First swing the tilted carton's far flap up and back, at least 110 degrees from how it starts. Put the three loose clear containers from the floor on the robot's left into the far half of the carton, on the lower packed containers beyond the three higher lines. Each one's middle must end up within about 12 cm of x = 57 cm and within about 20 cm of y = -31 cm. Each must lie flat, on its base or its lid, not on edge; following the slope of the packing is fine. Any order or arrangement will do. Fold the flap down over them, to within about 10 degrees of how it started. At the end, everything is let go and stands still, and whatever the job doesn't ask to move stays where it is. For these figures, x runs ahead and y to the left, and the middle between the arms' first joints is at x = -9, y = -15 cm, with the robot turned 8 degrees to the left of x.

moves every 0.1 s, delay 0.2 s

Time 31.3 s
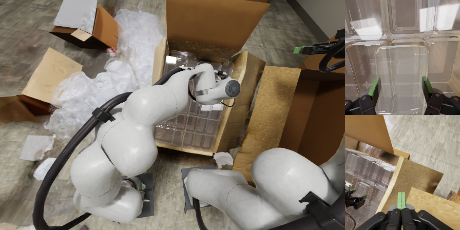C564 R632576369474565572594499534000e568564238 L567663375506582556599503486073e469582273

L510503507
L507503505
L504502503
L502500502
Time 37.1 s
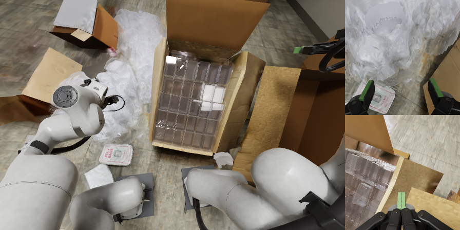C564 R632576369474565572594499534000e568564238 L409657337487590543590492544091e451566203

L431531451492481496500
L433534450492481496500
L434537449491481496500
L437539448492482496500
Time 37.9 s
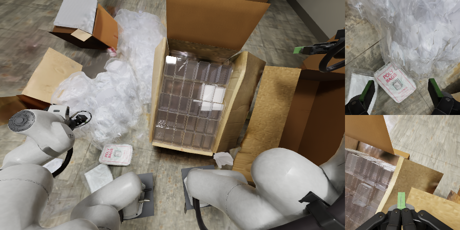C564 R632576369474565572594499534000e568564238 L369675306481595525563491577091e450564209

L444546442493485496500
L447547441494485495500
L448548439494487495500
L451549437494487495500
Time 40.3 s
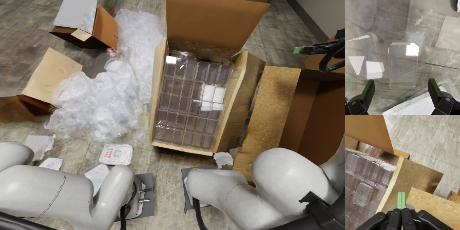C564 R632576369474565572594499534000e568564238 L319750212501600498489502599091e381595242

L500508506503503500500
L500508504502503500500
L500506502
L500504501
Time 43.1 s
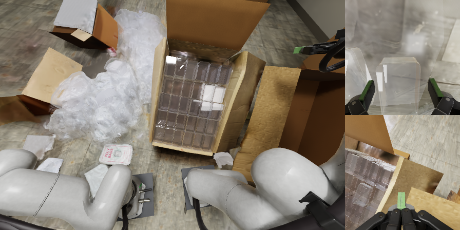C564 R632576369474565572594499534000e568564238 L315769213501600500492500600091e372610239

L497506500
L497504500
L498503500
L499503500
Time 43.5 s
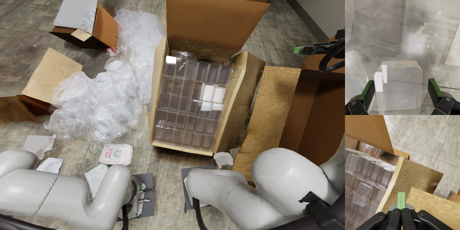C564 R632576369474565572594499534000e568564238 L315772213500600500492500600091e371612239

L499503500
hold
hold
hold
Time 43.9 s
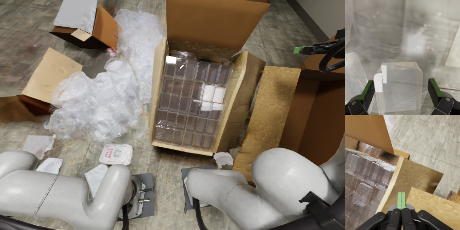C564 R632576369474565572594499534000e568564238 L315772213500600500492500600091e370613238

hold
hold
hold
L501499500500501500460
L501499500500501500460
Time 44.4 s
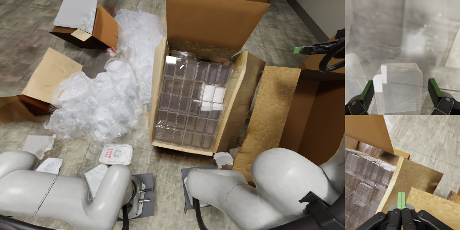C564 R632576369474565572594499534000e568564238 L314773213500600500493500600091e370613238

L501499500500501500460
L501499500500500500460
L501499500500500500460
L501499500500500500460
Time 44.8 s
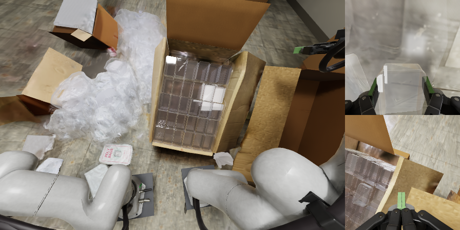C564 R632576369474565572594499534000e568564238 L314773213500600500493500600074e370613238

L501499500500500500460
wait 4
L501485500
L502471500
L502445500
L504422500
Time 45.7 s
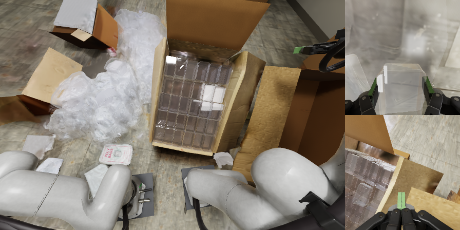C564 R632576369474565572594499534000e568564238 L314772213500600500493500600074e371612238

L510406507501502498490
L517398516501502498490
L528402533502504498490
L537410546502506499490
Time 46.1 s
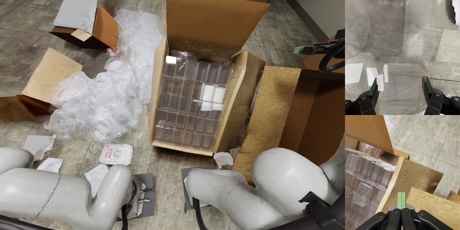C564 R632576369474565572594499534000e568564238 L311754212497600500496500600074e378600240

L545424561502508500490
L549435569503510501490
L551442573503511502490
L550445573503512503490
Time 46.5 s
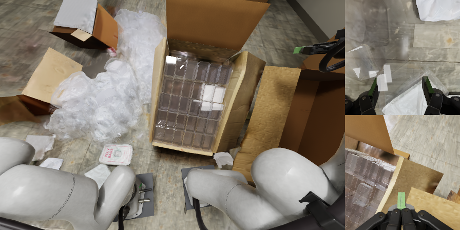C564 R632576369474565572594499534000e568564238 L315730225494600502505499600074e395582242

L548446571503512505490
L546446570503512506490
L545446569504512506490
L545446569504512506490
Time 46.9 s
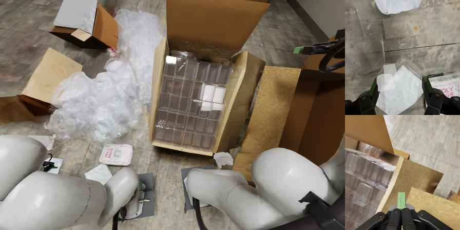C564 R632576369474565572594499534000e568564238 L326715248491599505521497598074e413570240

L546448567505512506490
L549449567505512505490
L554451566504513504490
L556452564504513503490
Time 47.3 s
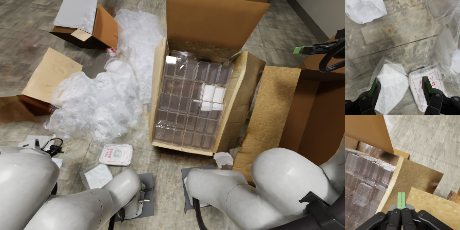C564 R632576369474565572594499534000e568564238 L336701270484598510537496593074e429564230

L559454561503514503490
L560456558503514503490
L563458555503514503490
L565459553503515504490
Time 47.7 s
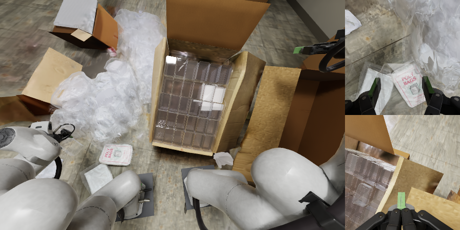C564 R632576369474565572594499534000e568564238 L351687292482597518553494585074e440563220

L568461550504515503490
L570463548504516503490
L573465545504516503490
L575466543504516502490
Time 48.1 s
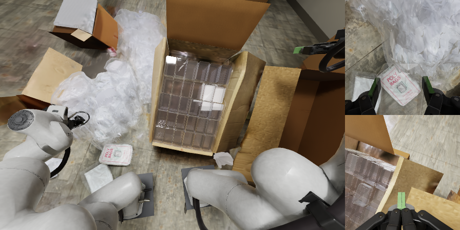C564 R632576369474565572594499534000e568564238 L368675310481595526568494573074e448564213

L578468541504516501490
L580470540504516501490
L582472538505517500490
L583473537505517500490
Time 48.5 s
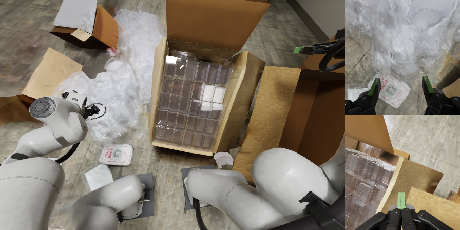C564 R632576369474565572594499534000e568564238 L389665326482592535582495556074e451565206

L583472538505517500490
L581471539505518500490
L580470542505518500490
L580470544505519500490
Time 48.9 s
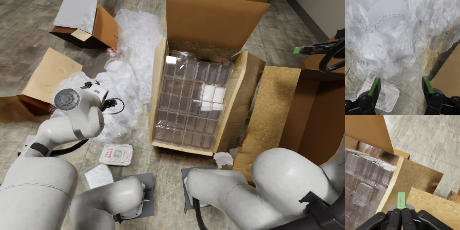C564 R632576369474565572594499534000e568564238 L414658337487589543593495538074e451566201

L579471546505519501490
L579472549505520501490
L580475549504519501490
L582476549503518500490
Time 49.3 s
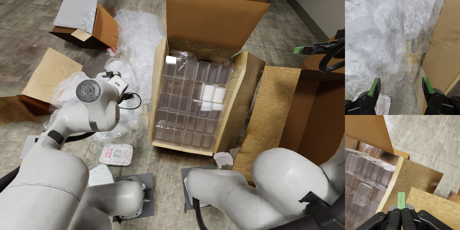C564 R632576369474565572594499534000e568564238 L437649348494586551598497518074e448566202

L584479547503516500490
L586480545502514500490
L588483541502512500490
L590485538501509499490
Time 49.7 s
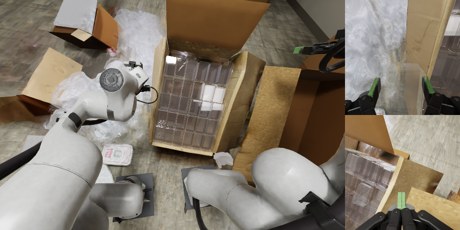C564 R632576369474565572594499534000e568564238 L461641359502583555600499498074e448564210

L591488533501506499490
L592490530500503499490
L592493526
L592495523
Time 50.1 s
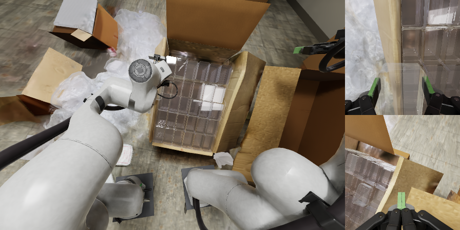C564 R632576369474565572594499534000e568564238 L488637367508582557599501485074e450563221

L591496521498496499490
L590496521498495499490
L586498523498495498490
L582501525498495498490
